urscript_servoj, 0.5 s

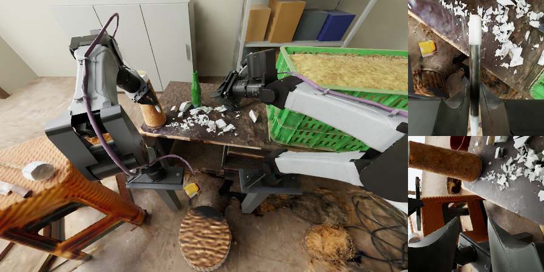R joints 34 51 43 -17 -9 52, 227 -8 239, 65 64 -41, 15 -64 -75, 36. L joints 23 56 67 -71 21 -22, 201 236 237, 57 -15 -81, 49 -73 47, 11. Camera -247 13 562, 65 4 -76, 4 -100 -2
servoj([0.5937, 0.8946, 0.7580, -0.2917, -0.1581, 0.9028]) # right
rq_move(150) # right
servoj([0.4039, 0.9834, 1.1777, -1.2455, 0.3657, -0.3866]) # left
rq_move(224) # left

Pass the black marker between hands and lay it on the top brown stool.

servoj([0.5874, 0.8951, 0.7856, -0.3056, -0.1685, 0.8978]) # right
servoj([1.1332, 1.1622, 1.2867, -1.3237, 0.3830, 0.1329]) # left
rq_move(255) # left
